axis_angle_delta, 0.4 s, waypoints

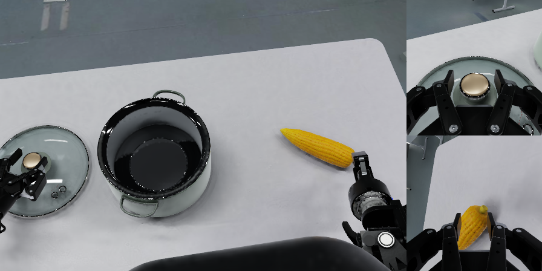R 430 -361 75, 77 -22 -60, -64 -25 -73, 41. L 488 368 65, 87 -34 -35, -36 -93 -1, 62. Camera 93 -1 911, 45 -2 -89, -5 -100 0

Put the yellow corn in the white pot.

right position: 0.4 0.0 1.3; rotation: -0.49 0.18 0.85 18.4; gripper: 4.8
left position: -0.3 0.0 -0.6; rotation: -0.11 0.99 0.02 1.0; gripper: 6.6
